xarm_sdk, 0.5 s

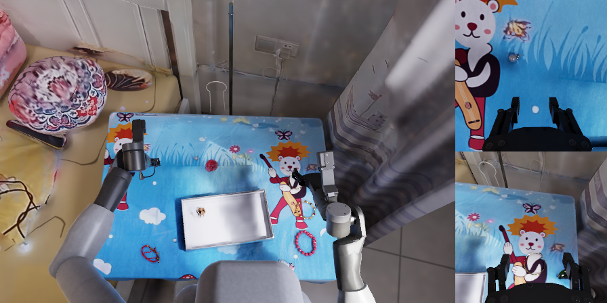R 466 -234 209, 79 9 -60, 14 -99 3, 72. L 529 296 80, 31 3 -95, 12 -99 0, 41. Camera 25 36 1281, 42 -1 -91, 1 -100 2
right.set_servo_cartesian([465.8, -234.1, 208.5, 177.0, -52.9, 10.3])
right.set_gripper_position(850)
left.set_servo_cartesian([529.4, 296.4, 79.6, 179.8, -18.3, 6.9])
left.set_gripper_position(485)

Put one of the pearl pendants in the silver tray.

left.set_servo_cartesian([568.3, 337.6, 70.9, 180.0, -17.0, 10.7])
left.set_gripper_position(466)
